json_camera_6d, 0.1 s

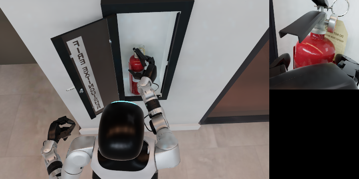R 14 -130 994, -70 -53 48, 69 -68 25, 88, tips -18 31 133, -19 134 128, -48 46 58. L -273 158 919, 94 -29 16, -33 -83 46, 0, tips -1 79 122, 0 84 127, 45 45 60. Camera 1743, 0 -51 -86
{"right": {"position": [0.014, -0.130, 0.994], "rotation": [-0.195, -0.502, -0.843, 0.689, -0.682, 0.246], "gripper": 0.088, "thumb": [-0.018, 0.031, 0.133], "index": [-0.019, 0.134, 0.128], "middle": [-0.048, 0.046, 0.058]}, "left": {"position": [-0.273, 0.158, 0.919], "rotation": [0.001, 0.483, 0.876, -0.333, -0.825, 0.456], "gripper": 0.000, "thumb": [-0.001, 0.079, 0.122], "index": [0.000, 0.084, 0.127], "middle": [0.045, 0.045, 0.060]}}

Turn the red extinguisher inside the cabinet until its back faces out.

{"right": {"position": [0.015, -0.128, 0.995], "rotation": [-0.211, -0.498, -0.841, 0.693, -0.683, 0.231], "gripper": 0.055, "thumb": [-0.017, 0.035, 0.134], "index": [-0.019, 0.132, 0.128], "middle": [-0.048, 0.046, 0.058]}, "left": {"position": [-0.273, 0.157, 0.920], "rotation": [0.001, 0.484, 0.875, -0.333, -0.825, 0.456], "gripper": 0.000, "thumb": [-0.001, 0.079, 0.122], "index": [0.000, 0.084, 0.127], "middle": [0.045, 0.045, 0.060]}}
